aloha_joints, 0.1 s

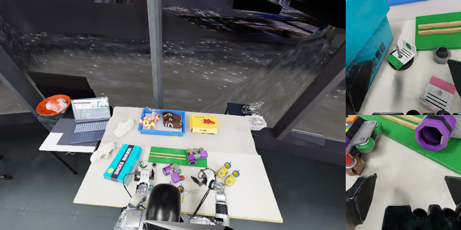R joints -13 -39 -5 0 24 31 52, 317 -166 39, 59 67 -45, 69 -71 -16, 83. L joints 1 23 -11 -47 -25 52 36, 292 169 67, 92 17 -35, 11 -98 -18, 83. Camera -85 -15 1019, 67 5 -74, 11 -99 3
[0.022, 0.401, -0.191, -0.813, -0.435, 0.910, 0.621, 1.00, -0.234, -0.676, -0.087, -0.008, 0.418, 0.534, 0.903, 1.00]

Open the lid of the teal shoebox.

[0.100, 0.268, -0.216, -0.582, -0.368, 0.457, 0.657, 1.00, -0.234, -0.676, -0.087, -0.008, 0.418, 0.534, 0.903, 1.00]
